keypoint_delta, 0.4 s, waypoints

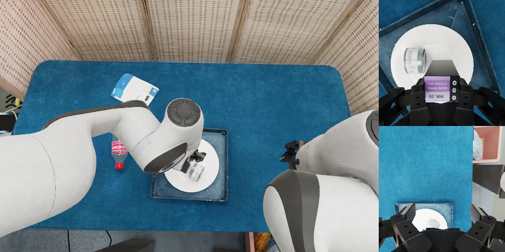R 238 574 92, 0 100 1, -8 1 -100, 85. L -13 752 200, -1 100 -1, -89 -1 46, 42. Camera 875, 0 93 37, 100 0 0

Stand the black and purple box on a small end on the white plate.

L500519501507501498499500502
